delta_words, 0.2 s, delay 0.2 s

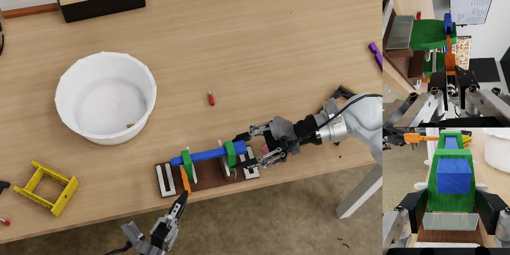R 88 944 408, -94 25 -21, -22 0 98, 52. L -13 913 305, 45 2 89, -2 -100 3, 12. Camera 1010, 0 89 45, 100 0 0

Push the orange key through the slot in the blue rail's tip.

R right 0 close 40 L left 4 down 1 away 8 tipaway 1 close 12
